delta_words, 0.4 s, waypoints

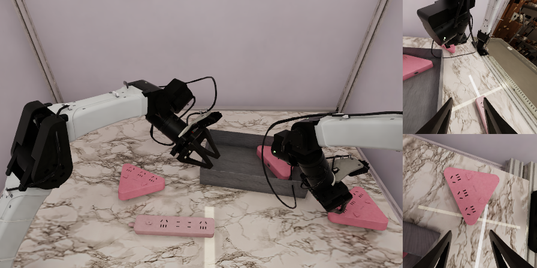R 338 558 412, 53 84 -1, 21 -15 -97, 64. L 30 464 463, 77 44 -45, -38 -24 -89, 51. Camera 632, 1 64 77, 100 -1 0

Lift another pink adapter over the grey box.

R right 10 up 1 near 4 tipaway 2 cw 2 tipright 2 close 1 L open 1
